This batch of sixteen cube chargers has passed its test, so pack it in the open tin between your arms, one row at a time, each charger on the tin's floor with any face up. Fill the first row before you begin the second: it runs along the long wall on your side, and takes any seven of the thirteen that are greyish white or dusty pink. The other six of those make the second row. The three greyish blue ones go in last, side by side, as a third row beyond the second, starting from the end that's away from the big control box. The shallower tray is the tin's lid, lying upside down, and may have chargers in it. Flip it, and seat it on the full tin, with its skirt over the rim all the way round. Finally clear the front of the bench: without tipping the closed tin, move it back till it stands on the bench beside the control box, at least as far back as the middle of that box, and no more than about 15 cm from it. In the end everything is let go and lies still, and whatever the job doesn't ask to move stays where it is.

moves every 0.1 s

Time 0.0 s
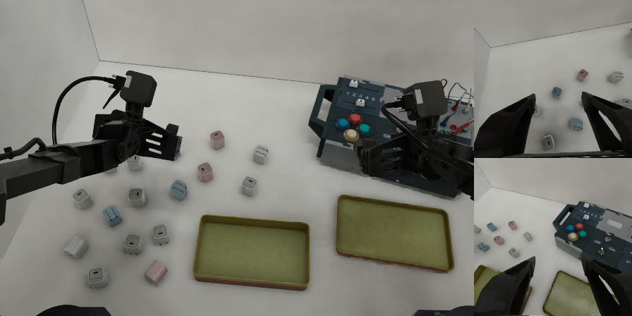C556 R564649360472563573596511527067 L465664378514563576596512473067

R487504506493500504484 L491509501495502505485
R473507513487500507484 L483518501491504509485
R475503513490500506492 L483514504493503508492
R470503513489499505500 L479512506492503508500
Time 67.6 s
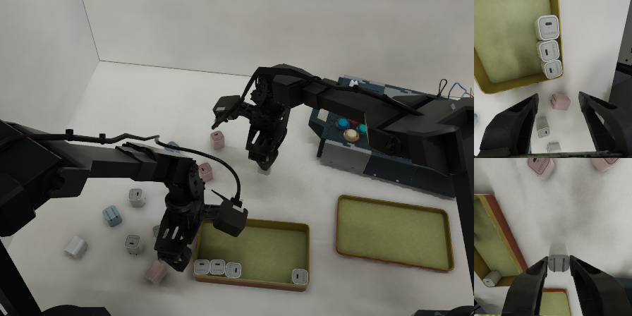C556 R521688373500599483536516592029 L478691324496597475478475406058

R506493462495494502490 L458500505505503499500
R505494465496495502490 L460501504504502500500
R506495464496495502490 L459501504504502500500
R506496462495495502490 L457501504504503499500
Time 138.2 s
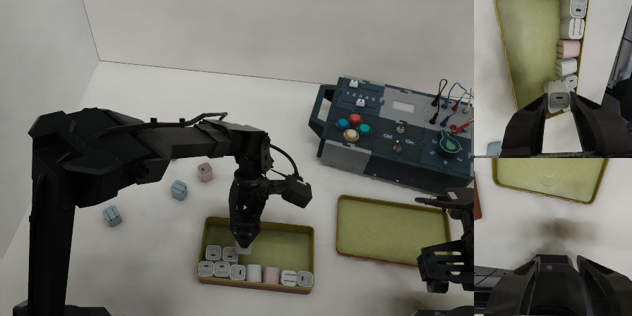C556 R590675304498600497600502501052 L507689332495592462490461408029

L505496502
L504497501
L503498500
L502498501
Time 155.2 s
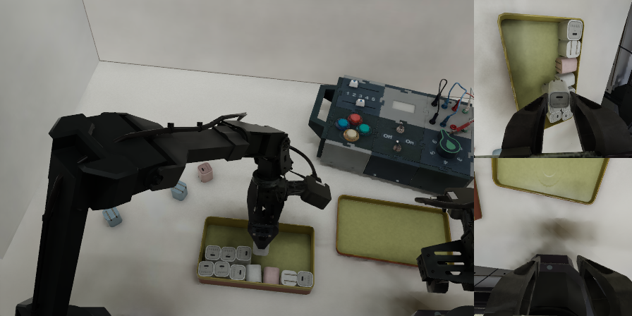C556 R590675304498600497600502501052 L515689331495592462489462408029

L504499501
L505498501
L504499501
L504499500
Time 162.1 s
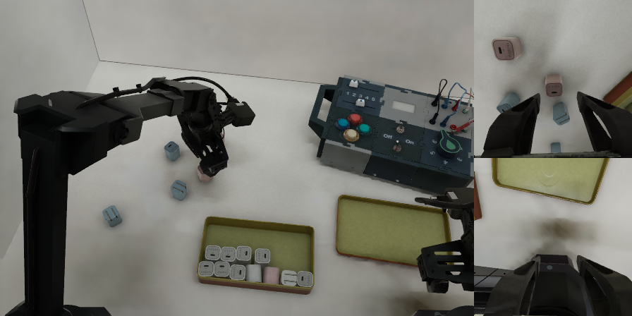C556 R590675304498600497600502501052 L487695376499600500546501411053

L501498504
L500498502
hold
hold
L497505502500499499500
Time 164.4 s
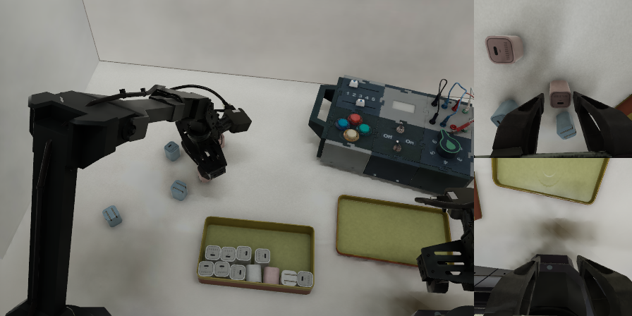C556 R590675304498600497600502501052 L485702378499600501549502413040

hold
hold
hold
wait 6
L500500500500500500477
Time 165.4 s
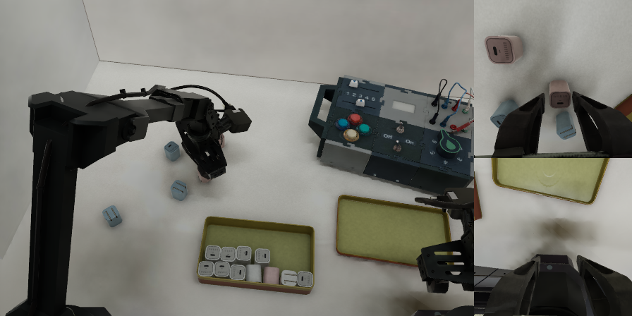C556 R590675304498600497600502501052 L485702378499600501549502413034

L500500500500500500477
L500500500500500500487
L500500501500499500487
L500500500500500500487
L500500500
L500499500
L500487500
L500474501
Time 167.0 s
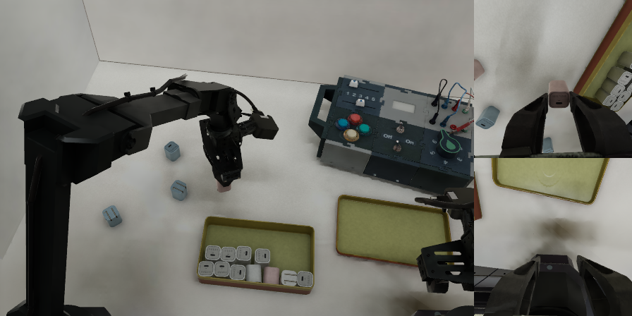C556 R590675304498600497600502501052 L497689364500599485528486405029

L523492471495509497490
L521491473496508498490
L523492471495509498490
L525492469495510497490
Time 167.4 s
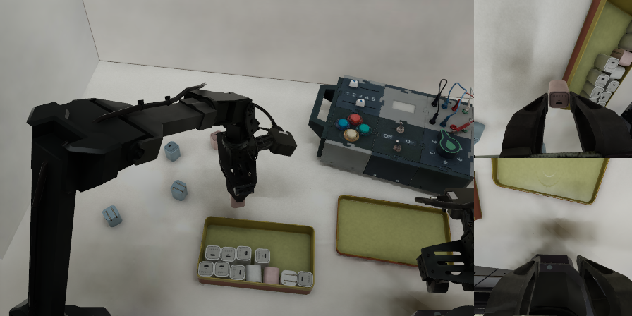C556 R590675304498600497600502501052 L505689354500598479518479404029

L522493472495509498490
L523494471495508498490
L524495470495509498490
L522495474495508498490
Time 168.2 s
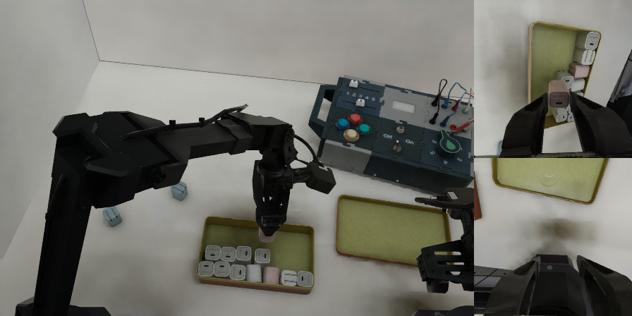C556 R590675304498600497600502501052 L518688336497595468499468405029

L512500488497504498490
L510499491497504498490
L509499492497504499490
L509499492498504499490
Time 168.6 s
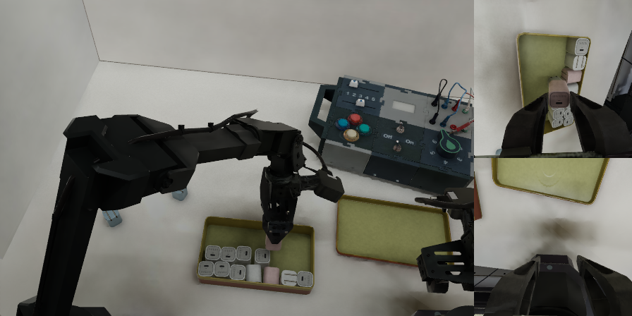C556 R590675304498600497600502501052 L521688333497594465495465407029

L509499493498504499490
L508499493497504498490
L508499493497504498490
L507499493497504499490
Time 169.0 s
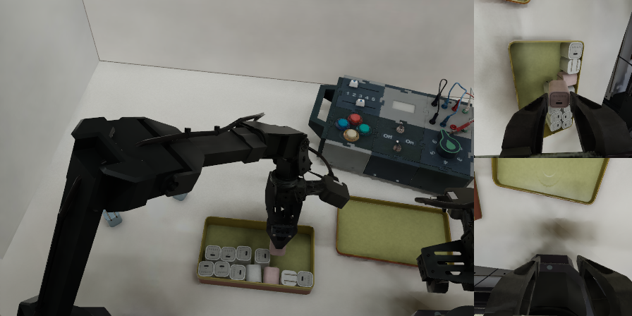C556 R590675304498600497600502501052 L523689331496593462491462408029

L506498496498503499490
L504498498
L503498499
L502499500
L502499500
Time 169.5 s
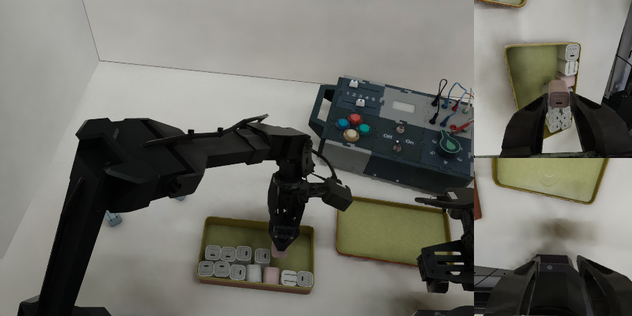C556 R590675304498600497600502501052 L524689330495592462489461408029

L503498500
L502499500
hold
hold
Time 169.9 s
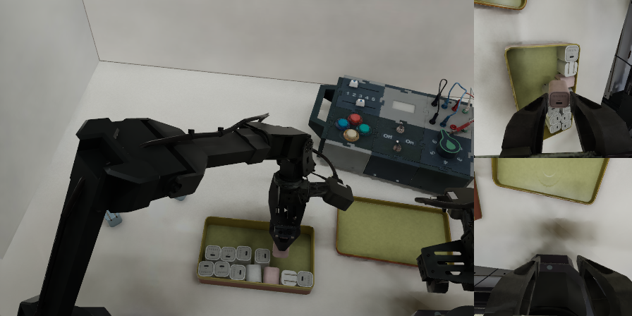C556 R590675304498600497600502501052 L524688330496592461489461409029

hold
L502504499
L503507498
L503515499
L502520499
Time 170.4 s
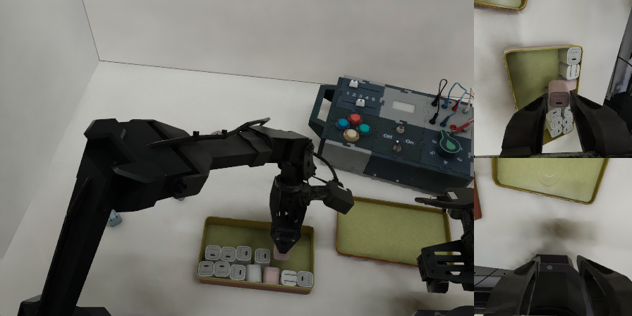C556 R590675304498600497600502501052 L525692329496592461488461409029

L501516500
L499514500
L499513500
L498513500
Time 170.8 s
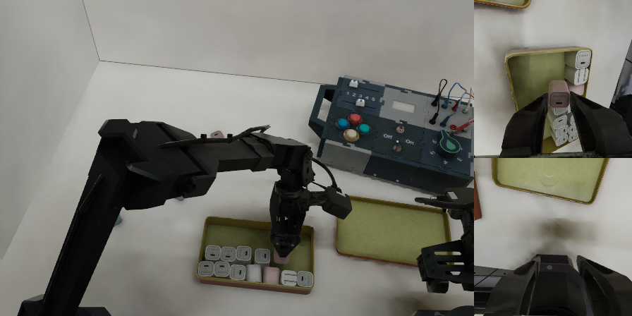C556 R590675304498600497600502501052 L525697330496592461488461409029

L498510500
L495506500
L492504501
L490504501
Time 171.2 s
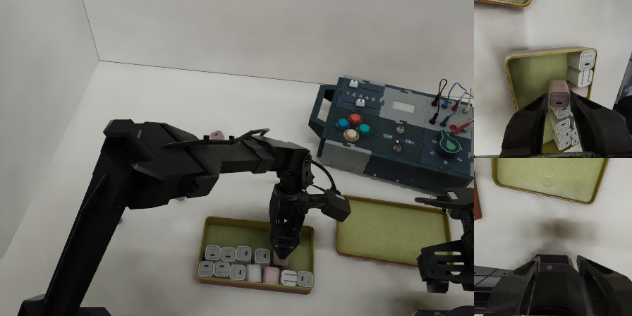C556 R590675304498600497600502501052 L525699330496592462487462409029

L490503500
L492502500
L494501500
L495501500
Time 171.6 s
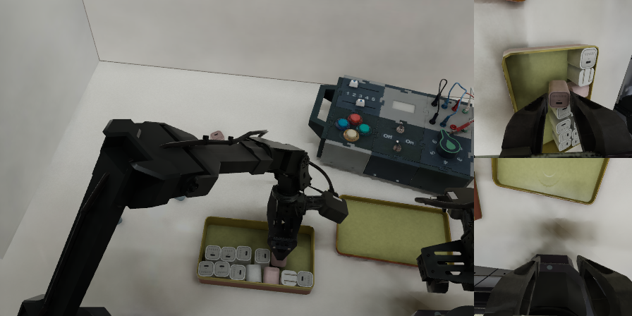C556 R590675304498600497600502501052 L524699330496592462487462409029

L495501500
L495502500
L495502500
L495502499
L495503499
L495503499
L496502500
L497501500
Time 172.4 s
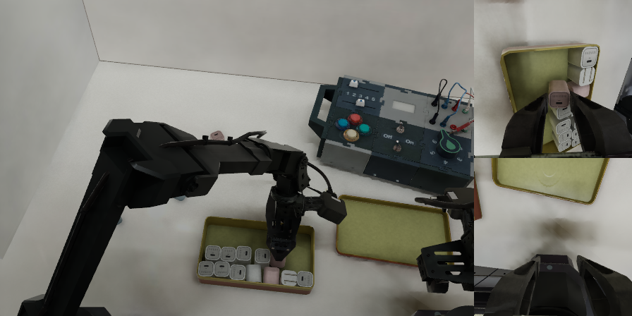C556 R590675304498600497600502501052 L524700329496592461488461409029

L498501500
hold
hold
L500500500501500500514
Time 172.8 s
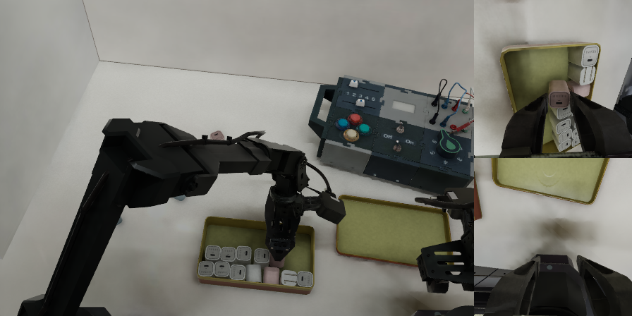C556 R590675304498600497600502501052 L523700329496592461488461409030

L500500500501500500512
L501495497500500500508
L503491495
L503491489500500500507
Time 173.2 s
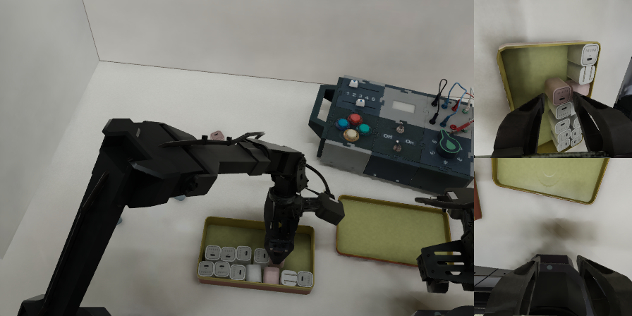C556 R590675304498600497600502501052 L522700329495592461489460409041

L504492485501500499507
L504492485502501499511
L503493487502501498507
L503493494
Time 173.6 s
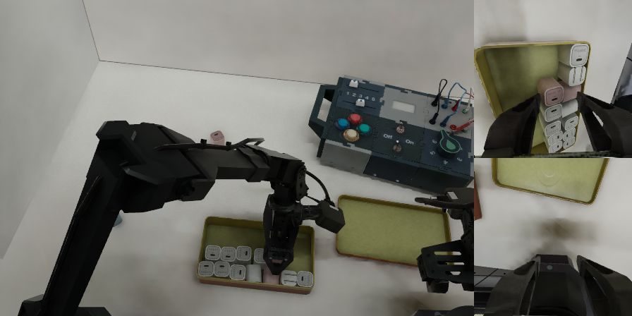C556 R590675304498600497600502501052 L522700324495592461489461409052

L502494499
L503494501501500499509
L503493503501500499509
L503477502501501499505
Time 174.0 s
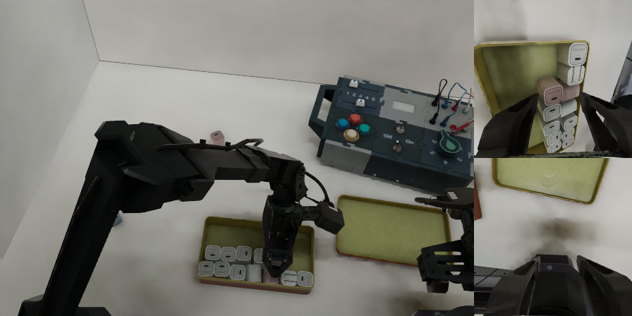C556 R590675304498600497600502501052 L521699324494592460489460409060

L505461503
L502466514504497498500
L499479524507494498500
L493490536508491499491
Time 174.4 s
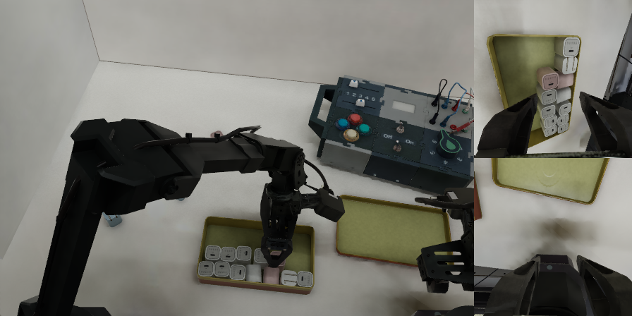C556 R590675304498600497600502501052 L520692328495593463493462408059

L491494543508491499491
L493494537507493499495
L493495537507494499500
L492496538507493499500
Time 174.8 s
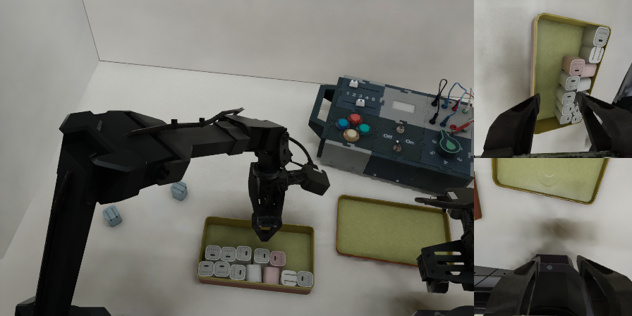C556 R590675304498600497600502501052 L516691339497595469501469405053

L494498533506494499500
L491499536506493500500
L491500538506493500500
L492499533505494500500
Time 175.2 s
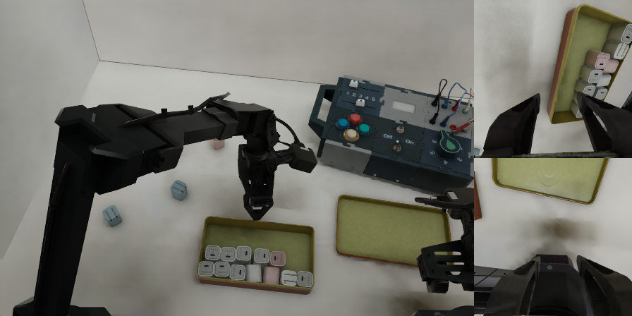C556 R590675304498600497600502501052 L511691351499597474509474404053

L491499535506493500500
L491498538506493501500
L492498534506494500500
L490498536506494500500
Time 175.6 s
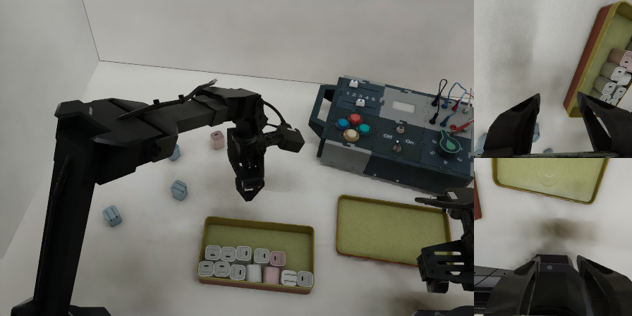C556 R590675304498600497600502501052 L507692361500598479516479404053

L490498540507493500500
L492497535506494500500
L490497536506493500500
L489497540507492501500
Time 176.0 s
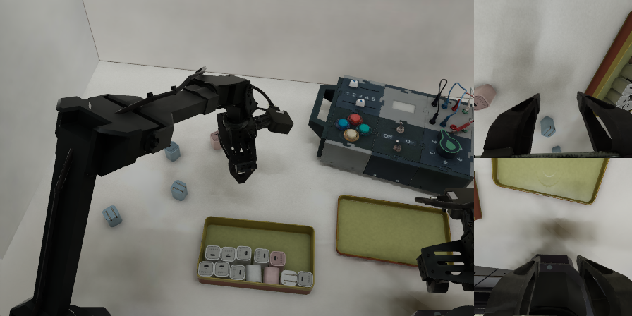C556 R590675304498600497600502501052 L503692372500599485524485404053

L491497534506493501500
L490497536506494500500
L490497539506493500500
L491497535506494500500
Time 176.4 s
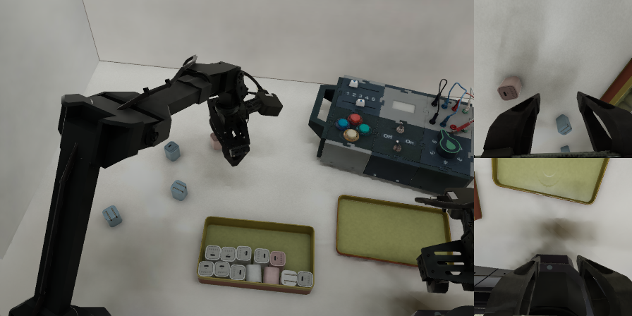C556 R590675304498600497600502501052 L499693383500599490532490406053

L490498534506494500500
L493498531506495500500
L494499528505495500500
L495498526505495500500
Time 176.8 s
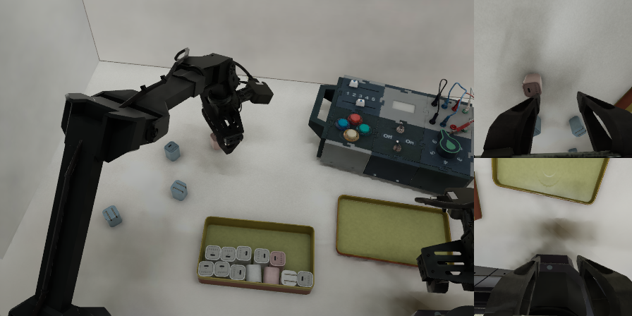C556 R590675304498600497600502501052 L495694392500600494537494407053

L497497520504497500500
L498496517504497500500
L498496516505497500500
L498495516505496500500
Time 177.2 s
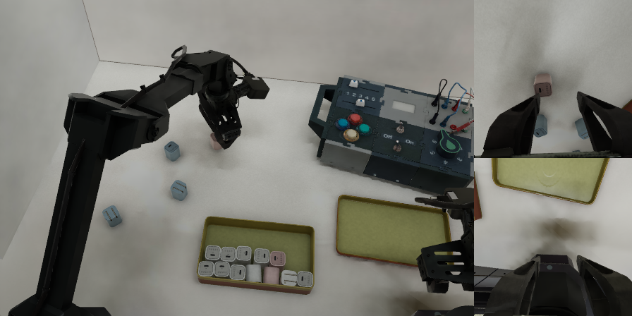C556 R590675304498600497600502501052 L494695395499600496540496409053

L498495515505496500500
L498495516505496500500
L498495516505497500500
L500495514504498499500
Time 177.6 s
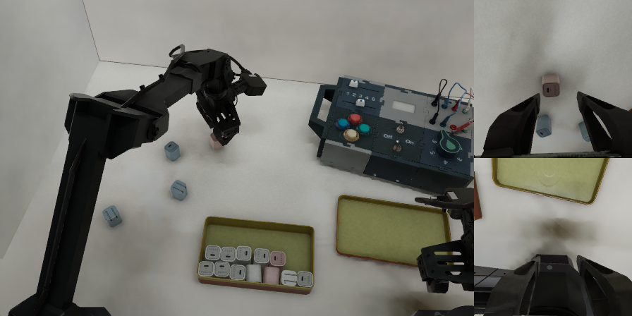C556 R590675304498600497600502501052 L493695398499600498543499410053

L500494512504498499500
L501494509503499499500
L502494508
L502494507
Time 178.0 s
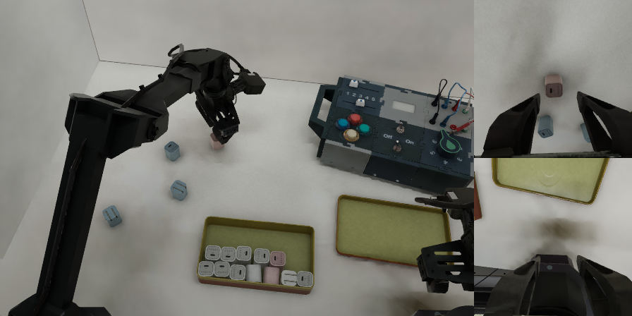C556 R590675304498600497600502501052 L492695399499600499544500410053

L502493507
L501494505
L501496504
L501496503
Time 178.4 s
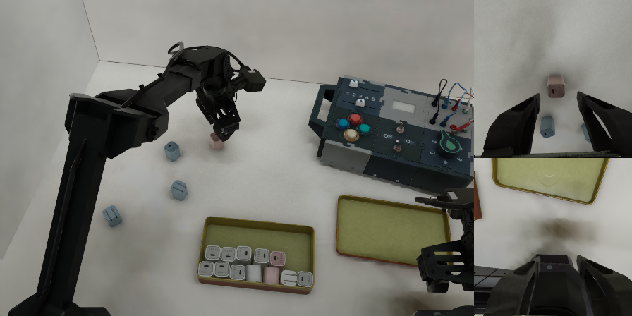C556 R590675304498600497600502501052 L493695400499600500544501410053

L501497502
L501498501
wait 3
L496504500500498500500
L494510500500497500500
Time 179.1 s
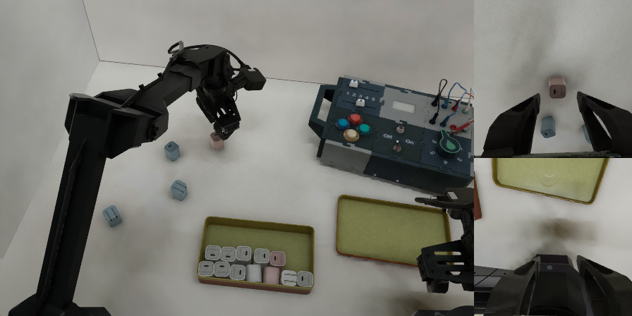C556 R590675304498600497600502501052 L493694401500600502545502411053

L495517499500497501495
L496524496499498501495
L498524494498500501493
L498521493
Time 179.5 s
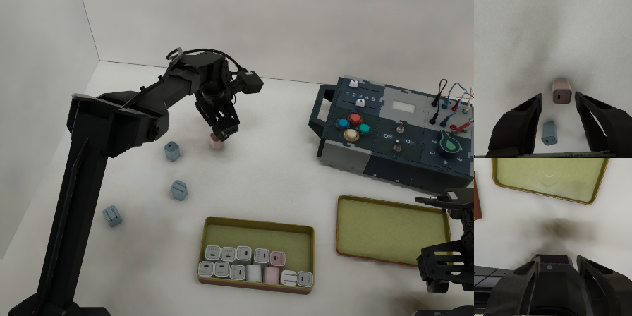C556 R590675304498600497600502501052 L492699402500600503547503412046

L498515493
L498511493
L498509494
L498509494
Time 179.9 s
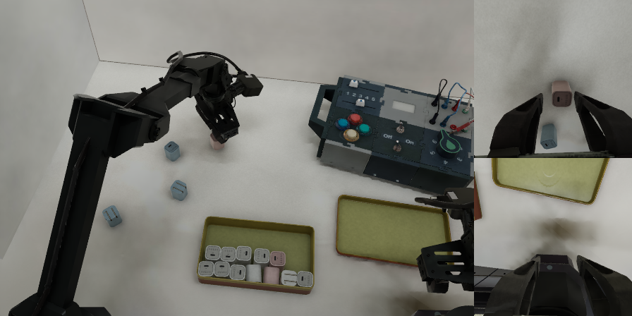C556 R590675304498600497600502501052 L492701401499600503547502412044

L499507495
L500504497
L500502498
hold
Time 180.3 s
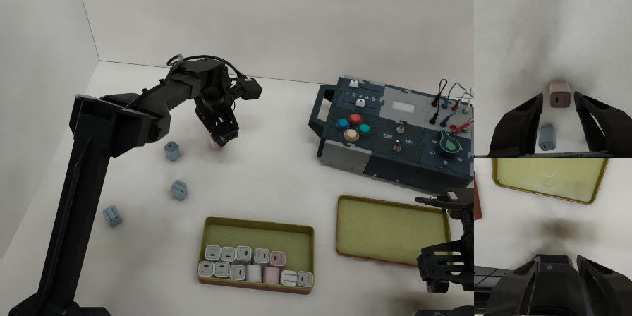C556 R590675304498600497600502501052 L492702400499600501547502412044

hold
hold
L501500500500500500494
L501500500500500500494
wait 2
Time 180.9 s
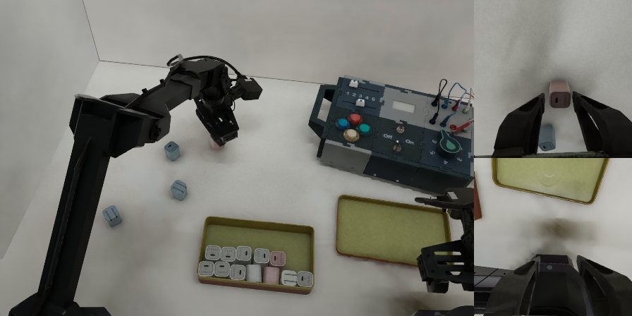C556 R590675304498600497600502501052 L491702400499600501547502412039

hold
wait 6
L500500500500500500476
L500500500500500500476
L500500500500500500487
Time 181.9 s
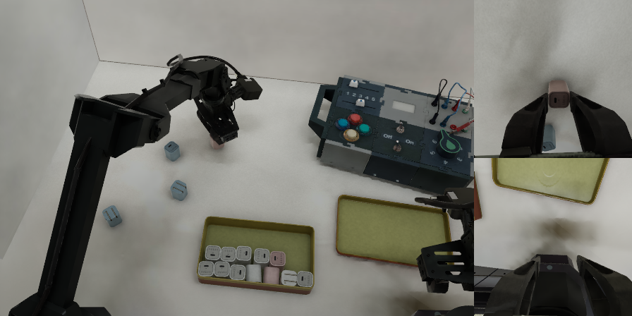C556 R590675304498600497600502501052 L491702400499600501547502412029

L500500500500500500487
L500500500500500500487
L500499500
L500498500
L500486500
L500475500
L503464497498504499490
L507454497498507498490
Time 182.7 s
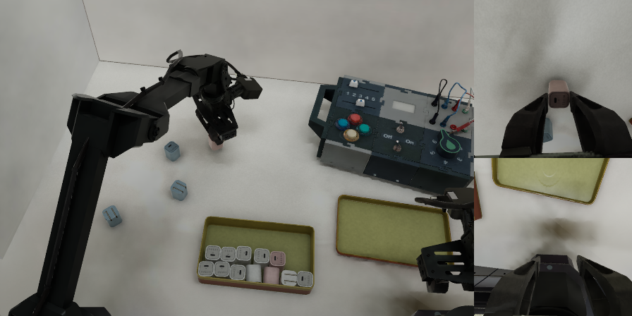C556 R590675304498600497600502501052 L491698398498600496545498411029

L514459487497509497490
L521468477497509497490
L519478481499507498490
L520485476498507498490
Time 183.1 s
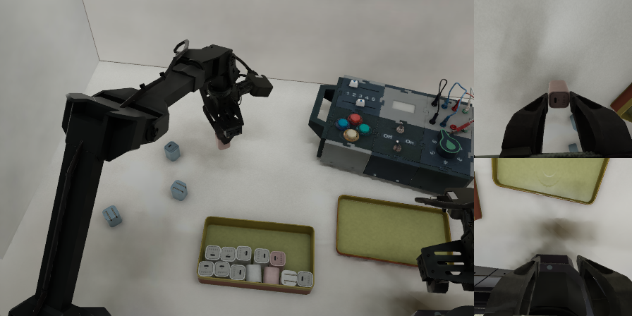C556 R590675304498600497600502501052 L496691392499600492537493407029

L520487471497507498490
L519487471497507498490
L522489468497507498490
L524489465497508498490
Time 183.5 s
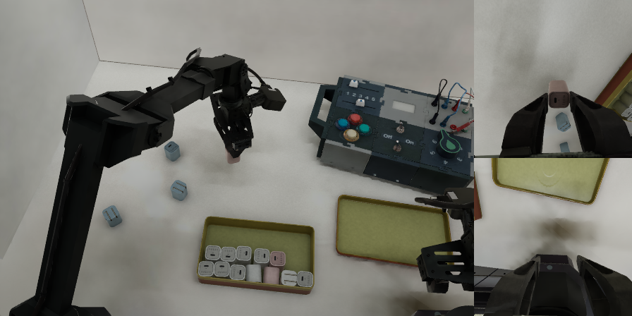C556 R590675304498600497600502501052 L502690381499599486530487405029

L521490468497507498490
L522490468497507497490
L522490466497508497490
L520491469497507498490
